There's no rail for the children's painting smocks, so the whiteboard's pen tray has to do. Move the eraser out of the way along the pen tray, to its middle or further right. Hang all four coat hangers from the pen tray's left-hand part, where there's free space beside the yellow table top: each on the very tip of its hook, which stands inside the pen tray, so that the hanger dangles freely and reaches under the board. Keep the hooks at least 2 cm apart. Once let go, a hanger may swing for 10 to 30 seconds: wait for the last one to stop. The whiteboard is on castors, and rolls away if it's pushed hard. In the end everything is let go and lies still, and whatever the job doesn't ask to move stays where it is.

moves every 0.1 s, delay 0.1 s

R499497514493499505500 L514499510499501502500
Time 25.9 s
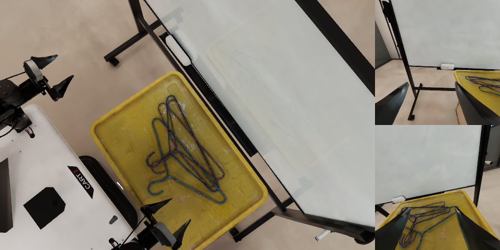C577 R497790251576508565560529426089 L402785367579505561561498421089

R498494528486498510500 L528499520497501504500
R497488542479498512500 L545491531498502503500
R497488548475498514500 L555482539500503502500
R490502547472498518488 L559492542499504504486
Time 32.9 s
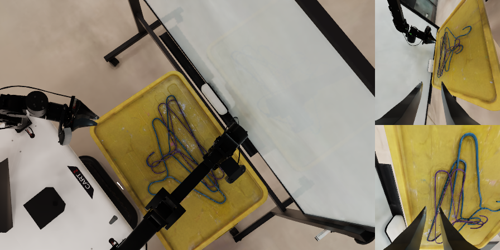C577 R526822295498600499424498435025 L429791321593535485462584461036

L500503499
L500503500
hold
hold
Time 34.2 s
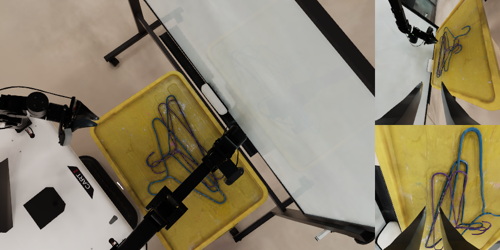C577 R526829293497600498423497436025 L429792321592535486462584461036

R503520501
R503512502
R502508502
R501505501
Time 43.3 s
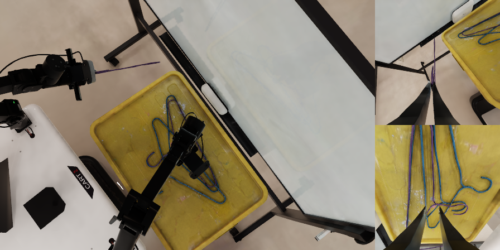C577 R497821298498600498425498434025 L425800367562569537520531407005

L541535519479474501497
L549535518481476500497
L555533518486480498497
L555531519489483496497
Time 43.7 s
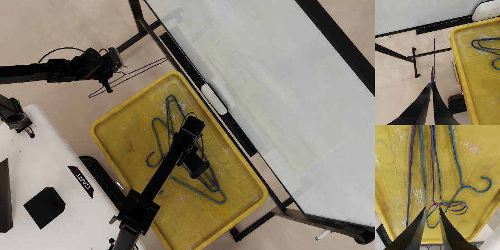C577 R497821298498600498425498434025 L441815374549580534547509412005

L557527521495488494497
L559523523500492493497
L560520524504496492497
L561519524506498491497
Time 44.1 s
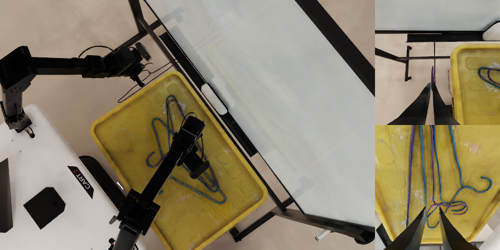C577 R497821298498600498425498434025 L461825381549580534557500418005

L551514522506498493497
L543509522504498496497
L530504517502499498497
L519503512
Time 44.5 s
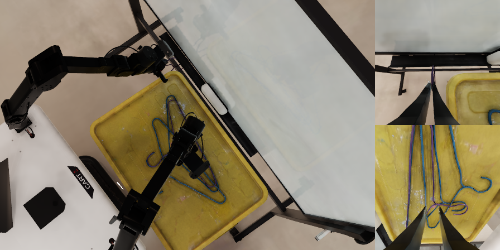C577 R497821298498600498425498434025 L485832389557572539558499418005

L506503507
L500502503
L498501502
hold
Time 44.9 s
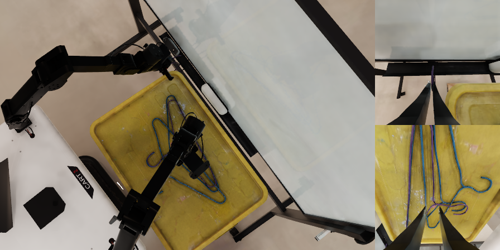C577 R497821298498600498425498434025 L488833391557572540558499419005

L498500501
L498500501
hold
hold
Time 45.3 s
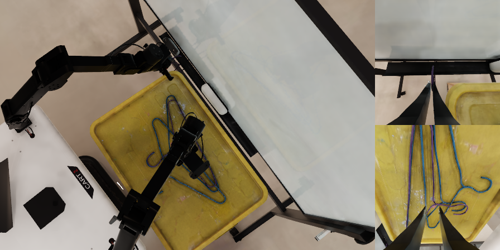C577 R497821298498600498425498434025 L488833391556573539558499419005

hold
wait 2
R500510501 L500502500
R500519501 L500506500
R501528502 L500508500
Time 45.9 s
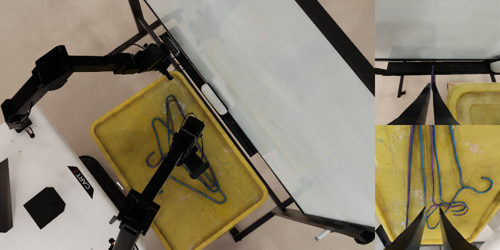C577 R497822298499600499425498434025 L488834391556573539558499419005

R501533502 L500510500
R501528502 L500507500
R501521502 L499506500
R501514502 L499504500
